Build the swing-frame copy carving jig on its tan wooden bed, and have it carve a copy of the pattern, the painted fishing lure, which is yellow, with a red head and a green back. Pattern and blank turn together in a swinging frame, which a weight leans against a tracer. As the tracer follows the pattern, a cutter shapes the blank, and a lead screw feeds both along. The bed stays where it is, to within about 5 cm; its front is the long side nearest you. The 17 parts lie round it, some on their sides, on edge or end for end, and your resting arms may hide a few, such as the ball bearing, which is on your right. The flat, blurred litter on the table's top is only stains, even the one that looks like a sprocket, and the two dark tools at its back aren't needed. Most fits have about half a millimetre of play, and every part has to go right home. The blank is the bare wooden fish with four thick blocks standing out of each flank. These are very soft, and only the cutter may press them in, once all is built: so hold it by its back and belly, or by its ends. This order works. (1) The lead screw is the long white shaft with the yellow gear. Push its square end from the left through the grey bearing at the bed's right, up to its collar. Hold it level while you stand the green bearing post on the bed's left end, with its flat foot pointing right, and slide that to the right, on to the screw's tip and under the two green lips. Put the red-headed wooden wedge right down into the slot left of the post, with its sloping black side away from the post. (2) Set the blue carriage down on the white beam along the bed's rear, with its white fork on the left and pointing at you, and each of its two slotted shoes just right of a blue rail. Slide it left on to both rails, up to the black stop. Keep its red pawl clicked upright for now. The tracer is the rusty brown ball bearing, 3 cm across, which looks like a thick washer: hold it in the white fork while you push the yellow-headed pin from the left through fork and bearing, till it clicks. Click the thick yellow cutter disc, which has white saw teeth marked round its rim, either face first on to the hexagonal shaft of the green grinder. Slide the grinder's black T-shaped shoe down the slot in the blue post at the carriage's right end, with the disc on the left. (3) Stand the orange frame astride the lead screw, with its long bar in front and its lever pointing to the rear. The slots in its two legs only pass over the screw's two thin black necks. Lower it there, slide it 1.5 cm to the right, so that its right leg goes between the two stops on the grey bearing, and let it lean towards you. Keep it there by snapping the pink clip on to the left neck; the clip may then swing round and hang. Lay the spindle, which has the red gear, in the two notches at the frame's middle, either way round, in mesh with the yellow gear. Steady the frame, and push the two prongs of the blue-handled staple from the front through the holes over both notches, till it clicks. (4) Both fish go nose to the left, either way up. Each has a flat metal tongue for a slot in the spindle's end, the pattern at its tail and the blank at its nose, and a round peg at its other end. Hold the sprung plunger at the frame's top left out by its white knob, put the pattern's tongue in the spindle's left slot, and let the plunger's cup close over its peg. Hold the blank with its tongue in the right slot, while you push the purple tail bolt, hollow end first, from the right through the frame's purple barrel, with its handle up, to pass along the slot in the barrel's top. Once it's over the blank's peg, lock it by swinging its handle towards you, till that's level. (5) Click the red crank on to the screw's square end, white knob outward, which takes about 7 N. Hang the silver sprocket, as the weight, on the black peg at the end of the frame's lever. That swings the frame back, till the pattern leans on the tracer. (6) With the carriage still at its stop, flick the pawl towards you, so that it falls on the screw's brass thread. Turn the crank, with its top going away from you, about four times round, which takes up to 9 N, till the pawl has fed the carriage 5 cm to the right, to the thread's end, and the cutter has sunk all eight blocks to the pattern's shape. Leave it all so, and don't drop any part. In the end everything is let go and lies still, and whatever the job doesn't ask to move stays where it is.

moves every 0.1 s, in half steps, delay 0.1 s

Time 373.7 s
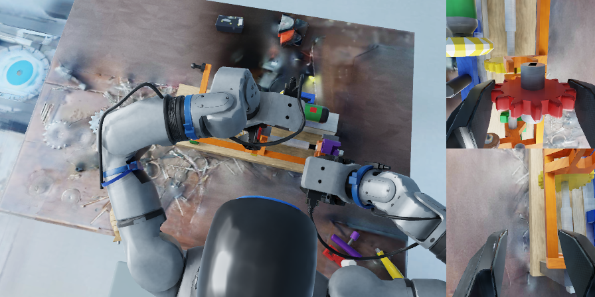C572 R537680295445577532518474595043e589633246 L517672312530595499480506402060e467634297

L502506502
L504508501
L504510501
L504508501
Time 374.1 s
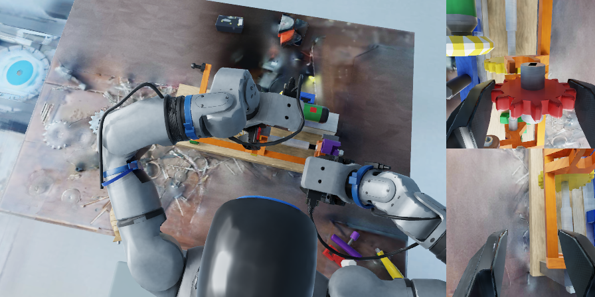C572 R537680295445577532518474595043e589633246 L517673313530595499480506402060e467634297

L504508501
L502510502
L503512504
L501514504
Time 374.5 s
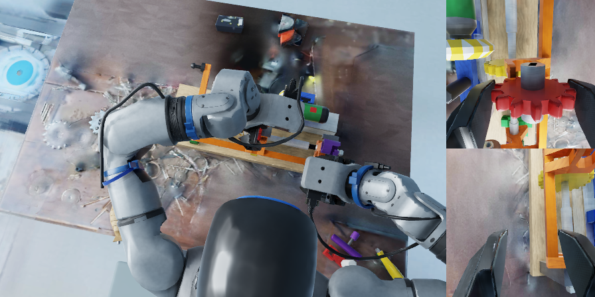C572 R537680295445577532518474595043e589633246 L517675313531595499479506402060e467635298

L503512504
L502510502
L502508502
L502510502
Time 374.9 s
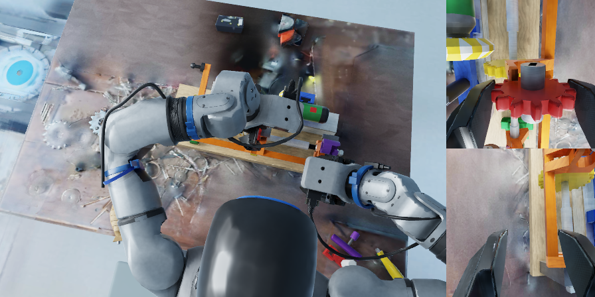C572 R537680295445577532518474595043e589633246 L517677314531595499479506402060e467637298

L502510502
L503512504
L503512504
L503512504
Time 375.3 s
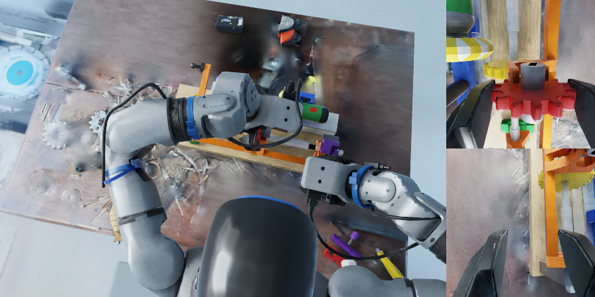C572 R537680295445577532518474595043e589633246 L518678314531595499480506402060e467638298

L502510502
L502510502
L502512502
L502510502
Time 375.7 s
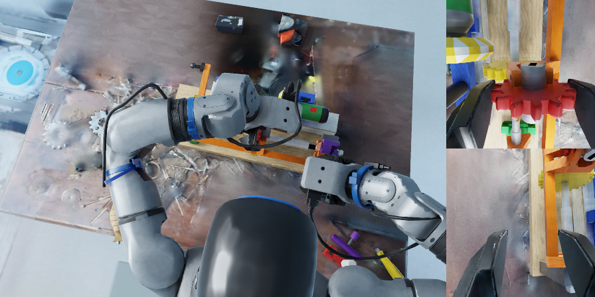C572 R537680295445577532518474595043e589633246 L518680314531595500479506402060e467639299

L502510502
L502510502
L502512502
L502512502
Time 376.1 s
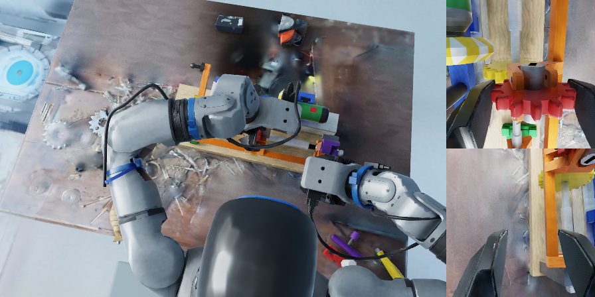C572 R537680295445577532518474595043e589633246 L518682315531595500479506402060e467640299

L502510502
L502510502
L502510502
L502508502
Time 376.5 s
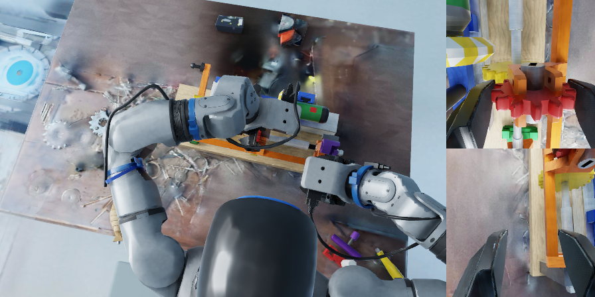C572 R537680295445577532518474595043e589633246 L518683315531595500479506402060e467641299

L502506500
L502504500
L502504500
L502504500
L502504500
L502504500
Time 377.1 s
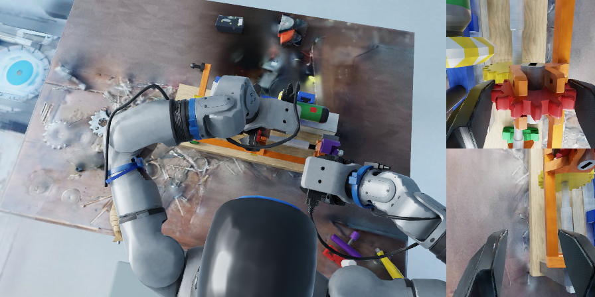C572 R537680295445577532518474595043e589633246 L518684316531595500479506402060e467641299

L502504498
hold
L500500502502500500514
L500496502502500500512
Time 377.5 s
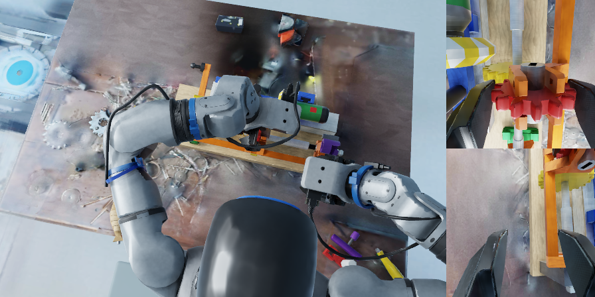C572 R537680295445577532518474595043e589633246 L518684316531595500480506402061e467641299

L502496502502500500509
L502496500
L492472499
L483448496498500500500
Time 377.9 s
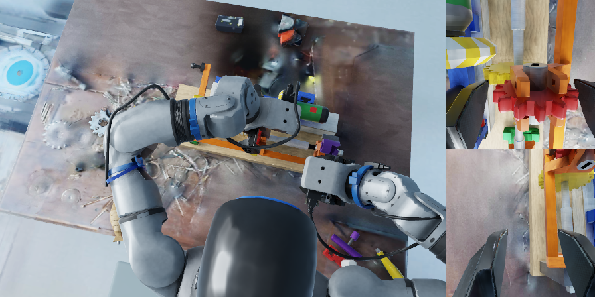C572 R537680295445577532518474595043e589633246 L518683316531595500480507402071e467641299

L479430495499498492500
L481428495500496484500
L491442493499492470500
L506454487502494459500
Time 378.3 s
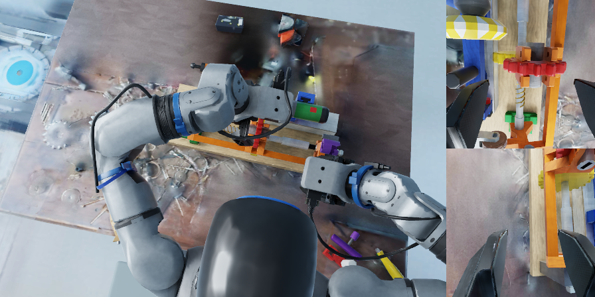C572 R537680295445577532518474595043e589633246 L514673317535593502484508402071e462637297

L512464486503492455500
L512462486505492453500
L510458486505492453500
L506456487507492452500
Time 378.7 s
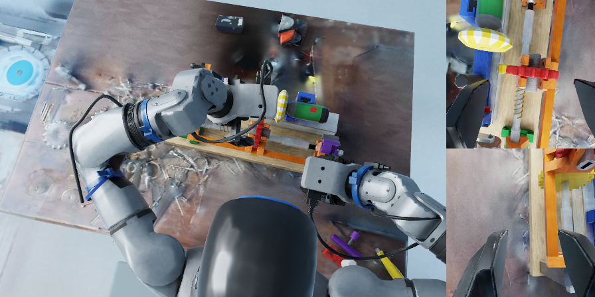C572 R537680295445577532518474595043e589633246 L514669315557582506493512401071e455642294

L508452487507492452500
L506452487507492452500e466544477
L506454487507494452472e468546475
L502452488509492452472
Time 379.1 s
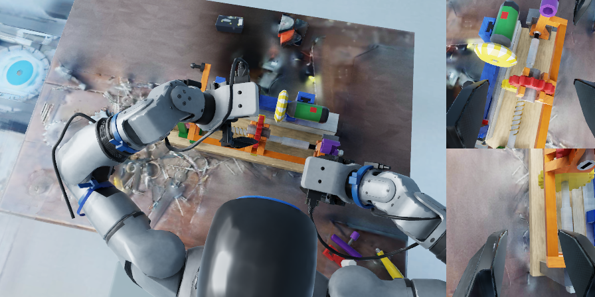C572 R537680295445577532518474595043e589633246 L514664315576564512505513401066e447649289

L500450488511492452483
L498452488509492452500
L494456489507492452500
L490458489507490452500
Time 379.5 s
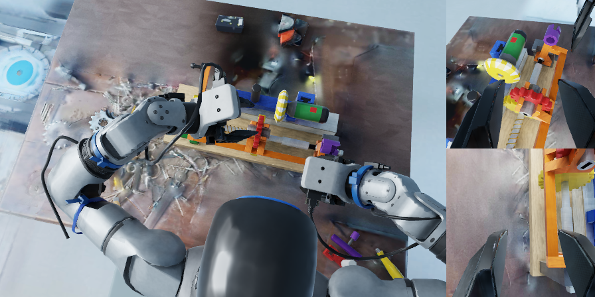C572 R537680295445577532518474595043e589633246 L513660314589542519516511402044e442657283

L484460490505488453500
L478462489505486453500
L466470491499484456500
L457478494494482460500
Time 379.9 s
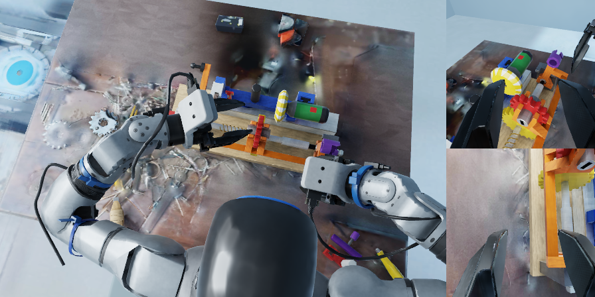C572 R537680295445577532518474595043e589633246 L509658313594518528528503404044e437665273

L441490497487478470500
L433504496482476476500
L453502495488484488500
L454506493487486496500
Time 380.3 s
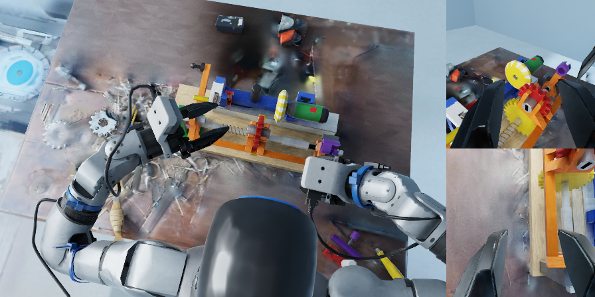C572 R537680295445577532518474595043e589633246 L498659314590506543543487411044e436672261

L448518492482484501500
L448524492480484501500
L446524492482482503500
L440528493481482507500
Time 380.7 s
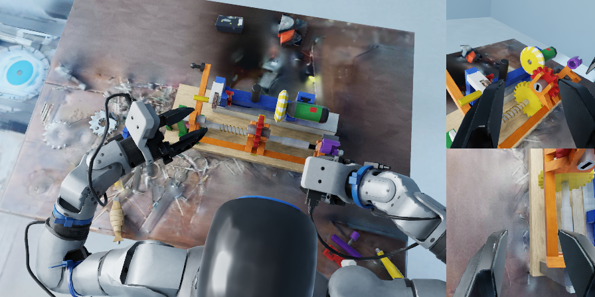C572 R537680295445577532518474595043e589633246 L489663314585510552553479418044e435673253

L446528492483484507500
L446528492483482511500
L440536491482480513500
L448534490484482513500
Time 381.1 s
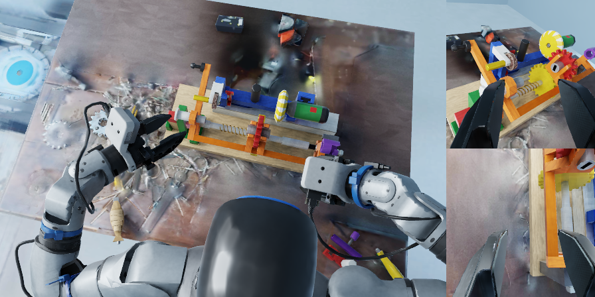C572 R537680295445577532518474595043e589633246 L479668314577520560564473428044e434672247

L446536492486480514500
L444542490485478519500
L450538491486482516500
L450540491487482518500
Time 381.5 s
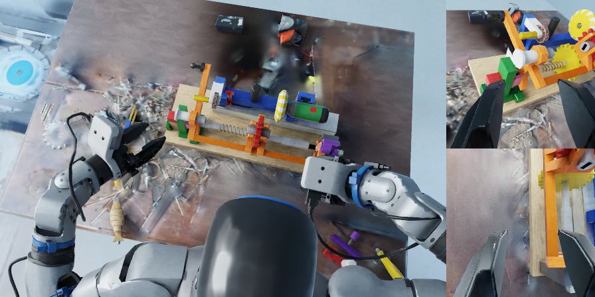C572 R537680295445577532518474595043e589633246 L468675313566532568575473440044e435671242

L446546492485480521500
L454544493487482518500
L453546495489480520500
L449554498487478522500
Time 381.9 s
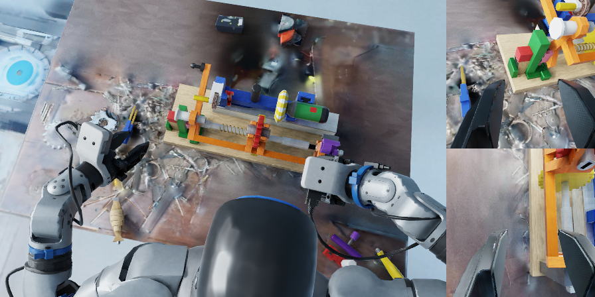C572 R537680295445577532518474595043e589633246 L460682312553543573585478452044e435670238

L461550496489482518500
L464554500489482520500
L466556501491482520500
L468558501489484520500
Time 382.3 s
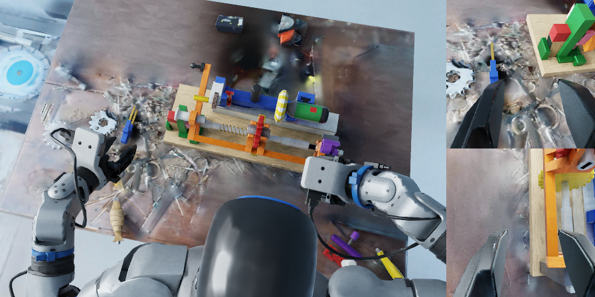C572 R537680295445577532518474595043e589633246 L452690313538553576592486464044e436671237

L478550503492488515500
L486542504494490513500
L490534503496492511500
L494528501495494509500
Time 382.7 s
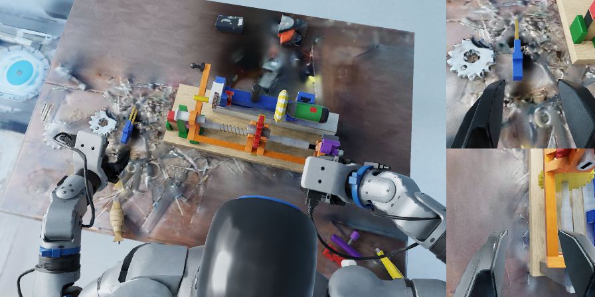C572 R537680295445577532518474595043e589633246 L447698314525559577596493474044e437673237

L496522501495496509500
L498520500497498507500
L500516500497498505500
L500514500
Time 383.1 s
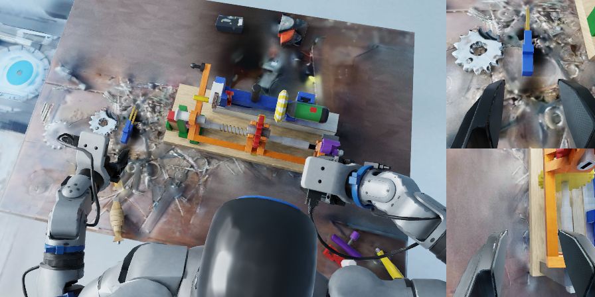C572 R537680295445577532518474595043e589633246 L445702315519561577597498478044e438674238

L502512500497500505500
L500514498
L502510498499500504500
L504506497
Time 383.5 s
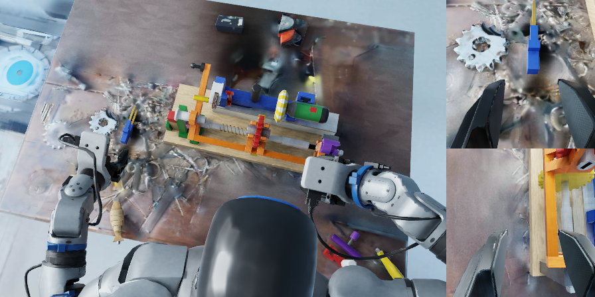C572 R537680295445577532518474595043e589633246 L444704315517562577598499479044e438675238

L508502497
L510500497
L510500497
L510500497
